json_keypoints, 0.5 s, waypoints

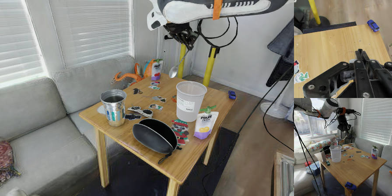R 572 -69 268, -19 -66 -73, -96 27 1, 6. Camera 338 592 441, 47 -71 -53, -83 -56 1
{"arm": {"points": [594.6, 10.5, 355.0, 584.3, -72.0, 267.6, 559.5, -65.1, 267.8]}}

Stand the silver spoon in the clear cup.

{"arm": {"points": [547.1, 81.1, 353.8, 528.3, -20.7, 292.3, 509.0, -15.1, 292.3]}}
